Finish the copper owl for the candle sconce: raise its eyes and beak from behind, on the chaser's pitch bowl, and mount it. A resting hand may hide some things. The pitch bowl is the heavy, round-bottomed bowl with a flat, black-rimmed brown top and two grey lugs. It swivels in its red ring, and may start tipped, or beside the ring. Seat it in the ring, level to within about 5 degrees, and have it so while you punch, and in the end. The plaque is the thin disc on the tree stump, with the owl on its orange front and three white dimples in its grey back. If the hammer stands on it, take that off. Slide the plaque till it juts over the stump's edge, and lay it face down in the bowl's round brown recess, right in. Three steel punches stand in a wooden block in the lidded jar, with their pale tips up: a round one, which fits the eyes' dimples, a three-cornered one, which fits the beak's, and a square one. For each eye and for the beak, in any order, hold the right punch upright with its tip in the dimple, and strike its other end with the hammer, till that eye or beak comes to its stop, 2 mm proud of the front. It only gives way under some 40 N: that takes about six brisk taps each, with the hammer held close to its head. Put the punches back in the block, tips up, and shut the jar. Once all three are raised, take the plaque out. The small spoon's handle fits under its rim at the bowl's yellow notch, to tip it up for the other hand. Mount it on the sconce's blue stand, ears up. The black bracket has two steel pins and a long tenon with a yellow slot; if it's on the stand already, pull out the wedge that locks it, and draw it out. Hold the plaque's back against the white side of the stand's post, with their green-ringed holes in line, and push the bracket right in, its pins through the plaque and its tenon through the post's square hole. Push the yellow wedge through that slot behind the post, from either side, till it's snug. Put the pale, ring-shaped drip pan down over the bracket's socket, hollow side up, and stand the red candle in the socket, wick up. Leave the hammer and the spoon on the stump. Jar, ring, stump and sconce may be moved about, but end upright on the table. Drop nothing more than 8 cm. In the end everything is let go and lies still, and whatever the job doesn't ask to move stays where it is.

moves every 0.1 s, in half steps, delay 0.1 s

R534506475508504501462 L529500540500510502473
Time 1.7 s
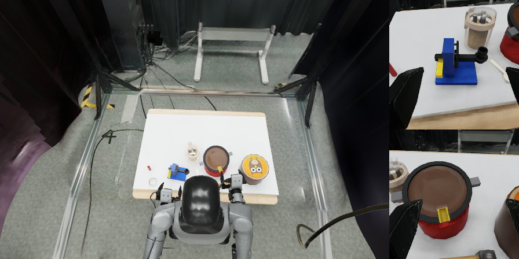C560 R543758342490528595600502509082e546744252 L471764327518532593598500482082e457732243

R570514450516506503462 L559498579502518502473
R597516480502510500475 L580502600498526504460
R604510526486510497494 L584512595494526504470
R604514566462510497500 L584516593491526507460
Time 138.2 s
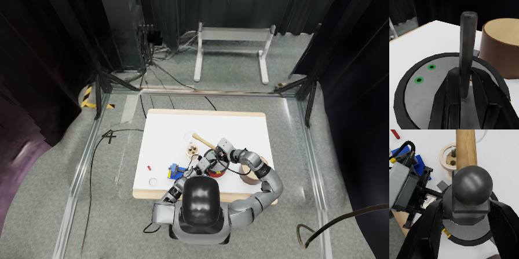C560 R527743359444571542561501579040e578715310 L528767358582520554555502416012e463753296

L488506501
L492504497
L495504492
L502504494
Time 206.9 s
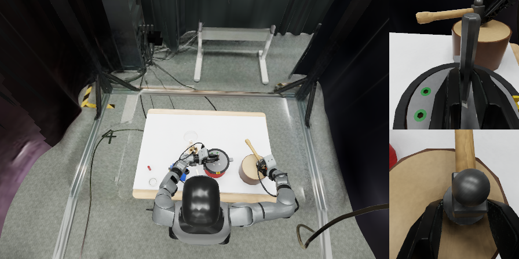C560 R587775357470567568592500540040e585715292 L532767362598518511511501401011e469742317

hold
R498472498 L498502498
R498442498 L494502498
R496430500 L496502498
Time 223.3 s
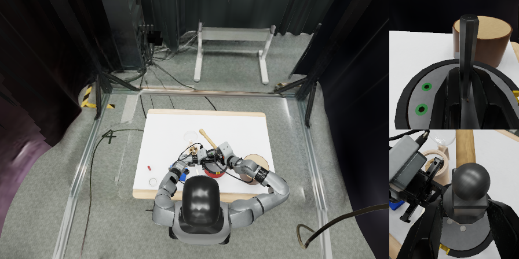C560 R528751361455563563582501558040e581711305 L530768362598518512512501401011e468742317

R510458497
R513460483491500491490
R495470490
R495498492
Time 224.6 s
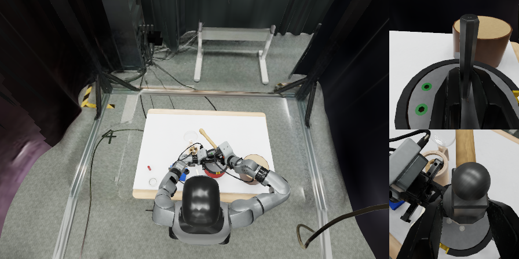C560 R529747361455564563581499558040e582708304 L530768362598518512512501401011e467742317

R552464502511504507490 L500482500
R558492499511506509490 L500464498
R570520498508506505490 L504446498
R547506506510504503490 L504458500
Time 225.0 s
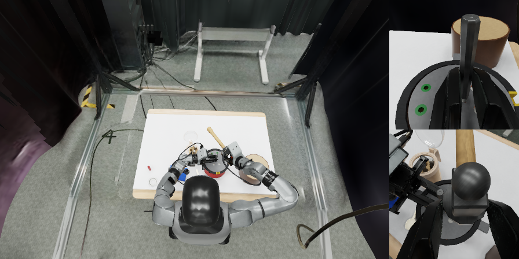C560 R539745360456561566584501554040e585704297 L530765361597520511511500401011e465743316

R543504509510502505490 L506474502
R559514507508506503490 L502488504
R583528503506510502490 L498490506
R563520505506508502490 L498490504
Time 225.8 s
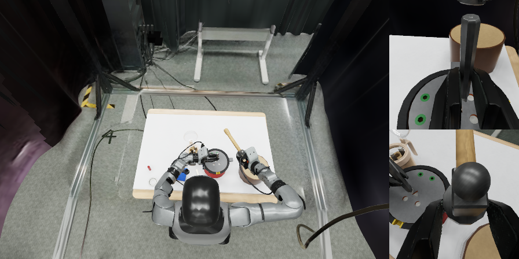C560 R560753360460555573588502547040e586703289 L531762360598520510510500401011e463742316

R562530495498506496490 L495486506491496493490
R565538491496508496490 L492482505483494489490
R579550485492510495490 L490476505477494488490
R565538489494508495490 L491476507481494490490
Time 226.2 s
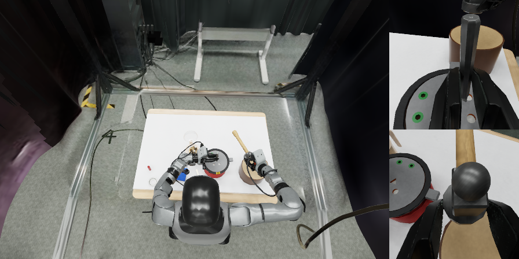C560 R568758359462556574590502544040e587705288 L530762360598518511512493401011e463743316

R563538489494508495490 L491476507481496488490
R567544484492508495490 L488476505479494488490
R579556479489510493490 L489474507475494486490
R565542481491508493490 L491476507481494490490
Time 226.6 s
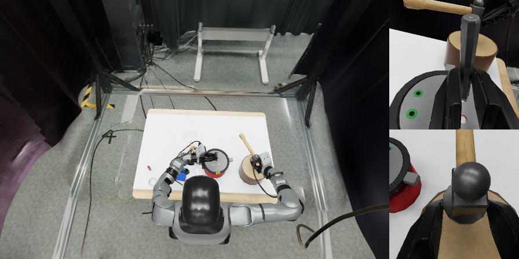C560 R578765358466559573591502541040e587709289 L529759360598515511514480403011e461743315

R553546486494506495490 L489472507475494486490
R545552488496504494490 L484468505466492483490
R535552489496502496490 L480464506458492479490
R531538489496502494490 L482462505458492479490
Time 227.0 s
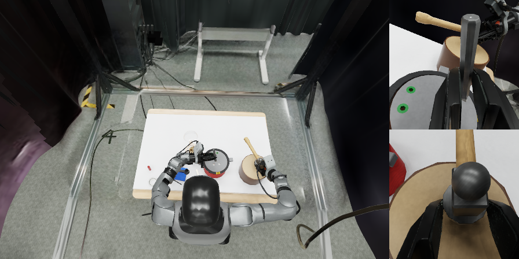C560 R585774356468562572592503538040e586715290 L527756360599509512515459410011e460743315

R523518492498502494490 L482462505458492479490
R517510491 L482464503456492480490
R513508487496500496490 L480466504456492478490
R511508489 L480468504456492478490
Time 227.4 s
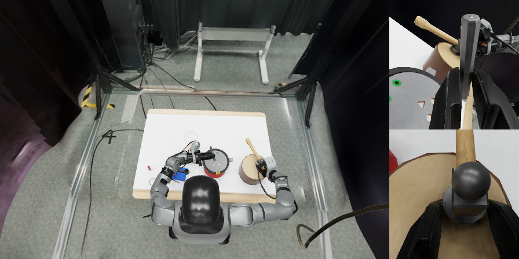C560 R587775357469561573592501538040e585718291 L525752360599504514513438422011e458743314

R511508489 L478470506458494477490
R511508489 L478470506458496477490
R511508489 L478474506458496477490
R511508489 L478478506456498478490
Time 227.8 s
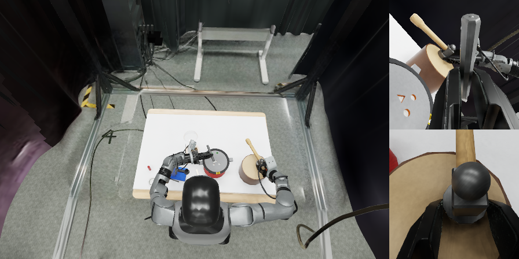C560 R587775357469562572592501539040e585718291 L522749360599497516507419441011e457743313

R509508489 L478482506456498478490
R509508489 L478484506456500476490
R509508489 L480482506458500475490
R509508489 L480484504458502475490
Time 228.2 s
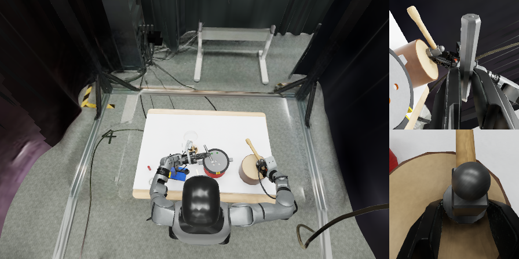C560 R587775357469562572592501539040e585718291 L519748359598490518496405468011e457743314

R509508489 L480482506460502475490
R509508489 L480484506458500473490
R509508489 L480484506460500475490
R509508489 L480484506464500475490
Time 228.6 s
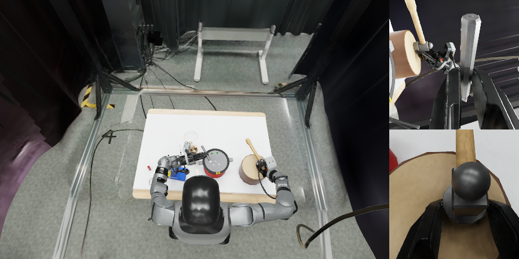C560 R587775357469562572592501539040e585718291 L516748359597484520486402490011e458743314

R509508489 L482486505468500481490
R509508489 L486484505474500482490
R509508489 L486484505476500482490
R509508489 L486486505477500484490
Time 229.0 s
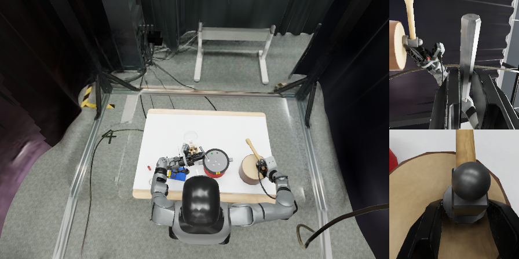C560 R587775357469562572592501539040e585718291 L514748359595479523477403508011e458742314

R507508491 L491486507485500487490
R507508491 L493484507495498490490
R505508492 L497486506500498494490
R505508492 L496488504
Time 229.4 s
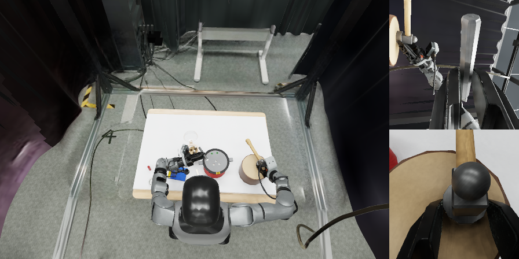C560 R587775357469562572592501539040e585718291 L513747359594477524473405517011e458742315

R503508492 L496488504
R503508492 L496488504
R503508492 L497488506
R503508492 L496488504
R503508492 L496488504
R503508492 L496488504
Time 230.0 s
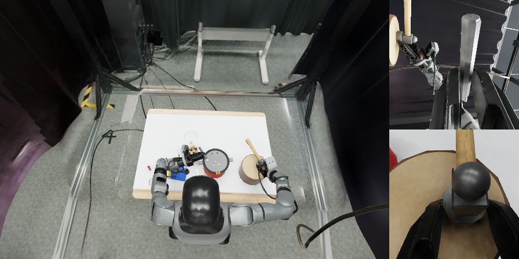C560 R587775356469562572592501539040e585718291 L513747359594477524473405517011e458742315

R503508492 L497488506
R503506494 L496488504
R503506494 L496490504
R502506494 L496490504
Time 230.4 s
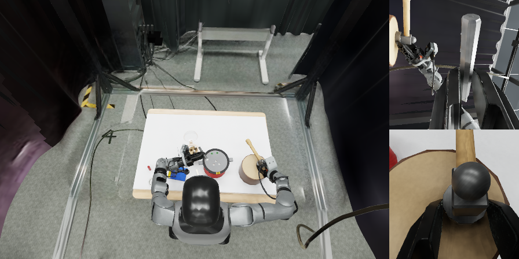C560 R587775356469562572592501540040e585718291 L513747360594477525472405517011e458742315

R502506496 L496490504
R502506496 L496490504
R500506496 L496490504
R500506496 L496492504
R500506496 L496490504
R502506496 L496492504
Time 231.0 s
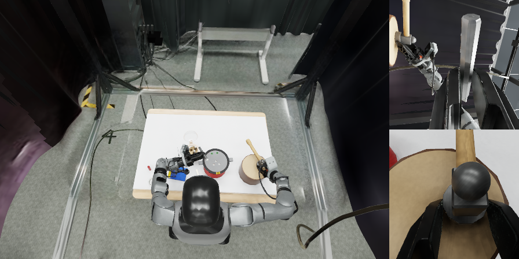C560 R587775356469562572592501540040e585718291 L513747359594476525472406517011e458742315

R500506496 L498490504
R500506496 L498490504
R500506496 L496490504
R500506496 L496488504
R500506496 L496488504
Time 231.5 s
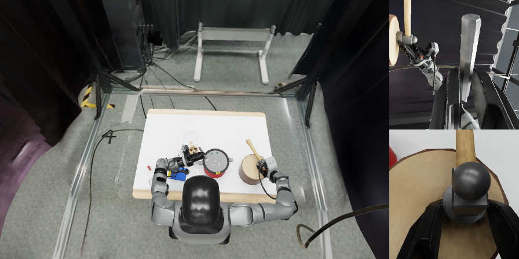C560 R587775356469562572592501539040e585718291 L513747359594477525473405517011e458742315

R500506496498502500518 L496488504
R500506496498502500518 L496488504
R500504498498500500516 L497488506
L497490506
L496490504
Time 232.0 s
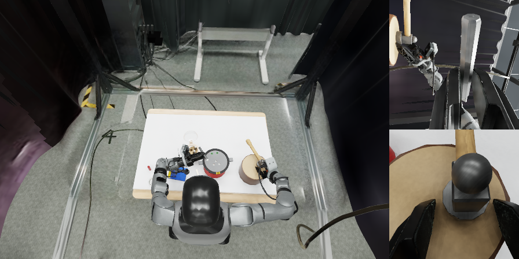C560 R588776355470563571592501539056e585718291 L513747359594477525472406517011e458742315

L496490504
L498490504
L496490504
L496490504
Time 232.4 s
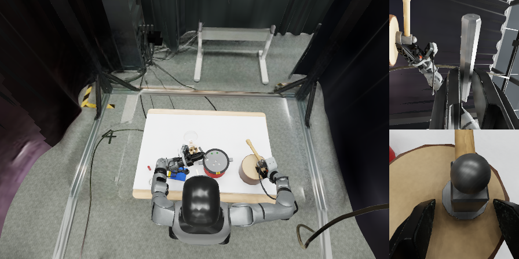C560 R588776355470563571592501539056e585717290 L513747359594477525472405517011e458742315

R505476484 L496490504
R511454465 L496490504
R507436459 L496490504
R496426472512498505500 L496490504
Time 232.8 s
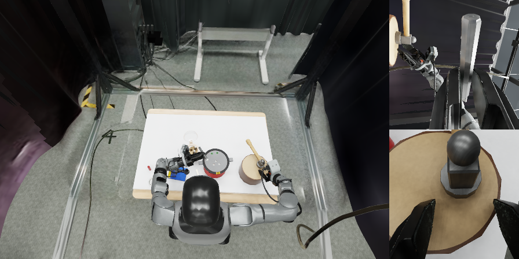C560 R591774349472567569593501538057e586713287 L513747359594477525472406517011e458742315

R449434488531494511491 L496490504
R398448500550490520491 L496490504
R363452513566488525485 L498490504
R355450514572488524489 L496492504
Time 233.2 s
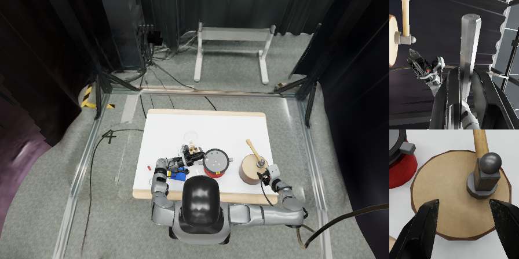C560 R582766345466553578592501539047e587707282 L513747360594476525472406517011e458742315

R350454506570488524484 L496490504
R354456502568488522489 L496492504
R355454498568486520494 L498492504
R359458494566486519500 L498494504
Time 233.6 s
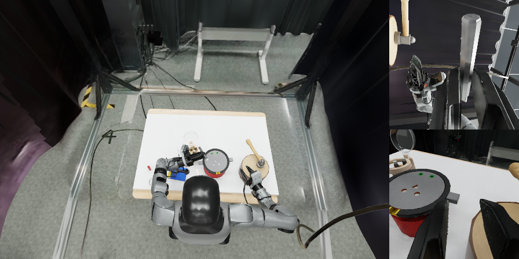C560 R557761347458513590590498543030e584721280 L513747360594476525471406517011e458742315

R363460493566488519500e437608515 L498494504
R361460493568488518500e416608523 L498494504
R368466487562486517500 L498492504
R384472485557488515500 L498494504
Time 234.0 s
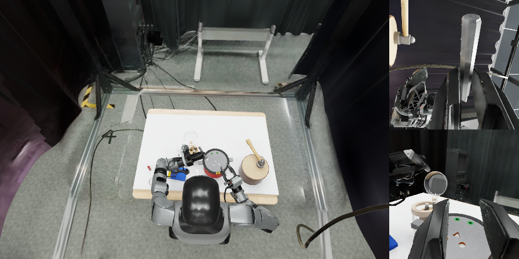C560 R529754347454469583589492546030e570742283 L513747360594476525471406517011e458742315

R415474491543492511500 L498492504
R435480493531492508500 L498492504
R464482499518494503500 L498492504
R472478504510494505500 L498492504
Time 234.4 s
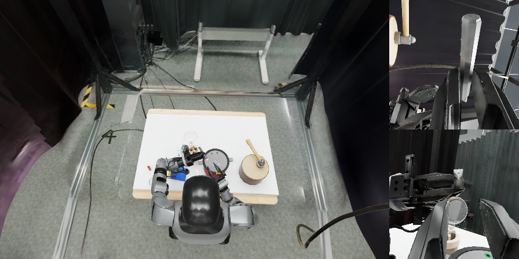C560 R517751348453451574587486546030e557750287 L513747360594476525472406517011e458742315

R488482503506496503500 L498492504
R490484499502498506500 L498492504
R492486495504496506500 L496492504
R491486493504496506500 L496494502
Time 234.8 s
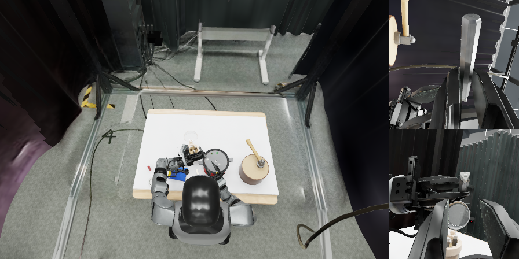C560 R516751349453451573587485546030e556750289 L513747360594476525471406517011e458742315

R493488493504496506500 L498496502
R494486495502496506500
R494486495502498506500
R492486495502496506500
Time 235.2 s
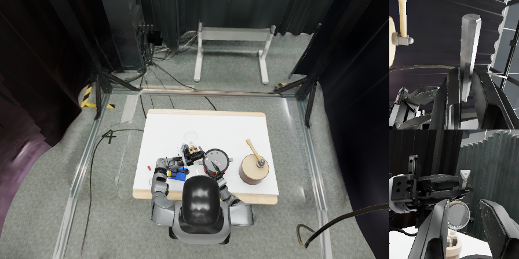C560 R516751349452451573587485546030e556750289 L513746360594475525471406517011e458742315

R491488493502496506500
R493488493504496506500
R494488495504496506500
R494488495504496506500
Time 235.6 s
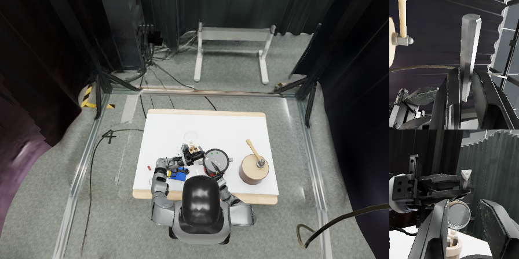C560 R516751349452451573587485547030e556750288 L513746360594475525471406516011e458742315

R494486495504498506500
R494486495503498508500
R494486495503498508500
R492486495502496506500
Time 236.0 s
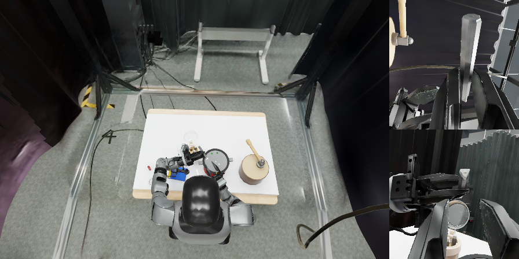C560 R516751349453451573588485546030e556750289 L513746360594475525470406516011e458742315

R491486493504496506500
R491486493504496506500
R491488493504496506500
R496488494502496506500
